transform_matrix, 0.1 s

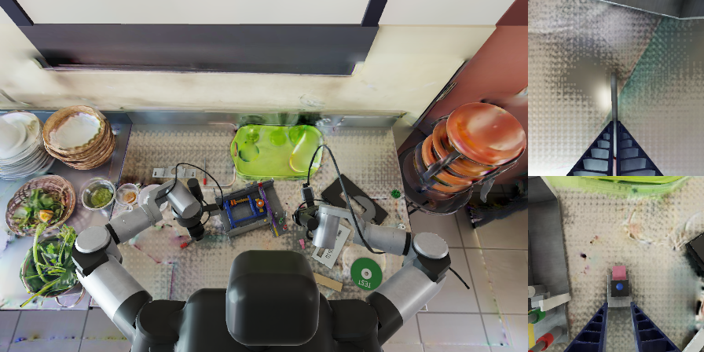R 395 -179 61, 49 10 -87, 22 -98 0, 25. L 312 231 16, -18 -8 -98, -84 -50 19, 5. Camera 44 -2 1171, 41 -2 -91, 0 -100 2
right matrix: 0.847 0.216 0.485 0.395 0.189 -0.976 0.104 -0.179 0.497 0.003 -0.868 0.061; gripper: 0.025
left matrix: 0.506 -0.843 -0.180 0.312 -0.862 -0.502 -0.075 0.231 -0.027 0.193 -0.981 0.016; gripper: 0.005

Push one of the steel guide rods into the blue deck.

right gripper: 0.024
left matrix: 0.507 -0.843 -0.180 0.312 -0.861 -0.503 -0.075 0.231 -0.027 0.193 -0.981 0.016; gripper: 0.034
